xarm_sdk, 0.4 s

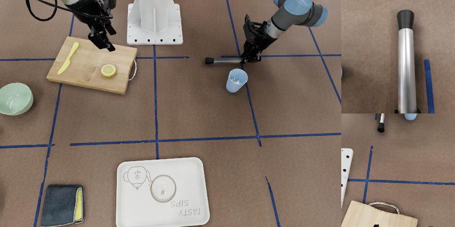R 339 -139 258, 0 34 -94, 100 -1 0, 66. L 242 393 27, 0 -30 -95, -100 1 0, 25. Camera 854 -11 808, -41 7 -91, 6 100 5
right.set_servo_cartesian([338.6, -139.0, 258.5, -179.9, -20.0, 89.3])
right.set_gripper_position(642)
left.set_servo_cartesian([241.9, 393.0, 26.9, -179.9, -17.6, -90.4])
left.set_gripper_position(240)

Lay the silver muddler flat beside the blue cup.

right.set_servo_cartesian([338.4, -138.9, 258.2, -179.9, -19.9, 89.3])
right.set_gripper_position(635)
left.set_servo_cartesian([240.8, 392.8, 22.0, -179.9, -17.6, -90.5])
left.set_gripper_position(0)
